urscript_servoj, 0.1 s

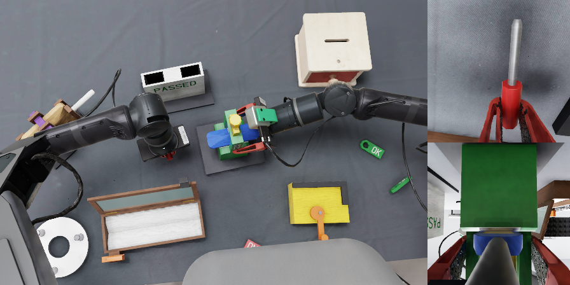R joints 16 145 -80 32 -31 -65, 403 -10 112, -9 90 -42, -100 -10 0, 72. L joints -22 152 -76 14 85 -91, 389 151 46, -11 -3 -99, 24 -97 0, 14. Camera 211 64 921, 22 -3 -98, -12 -99 0
servoj([0.2711, 2.5296, -1.3901, 0.5650, -0.5336, -1.1327]) # right
rq_move(67) # right
servoj([-0.3769, 2.6596, -1.3239, 0.2448, 1.4775, -1.5812]) # left
rq_move(219) # left

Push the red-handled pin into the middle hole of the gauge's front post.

servoj([0.2705, 2.5093, -1.3750, 0.5752, -0.5399, -1.1370]) # right
rq_move(175) # right
rq_move(255) # left
